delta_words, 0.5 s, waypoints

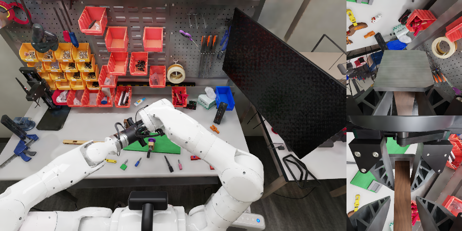R -68 689 507, -13 85 51, -53 -49 69, 34. L -83 713 511, 67 25 70, -54 -48 69, 22. Camera 1046, 3 78 62, 100 -3 0

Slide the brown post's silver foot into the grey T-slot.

R left 1 down 10 away 5 tipaway 0 close 34 L up 1 tipaway 0 close 22
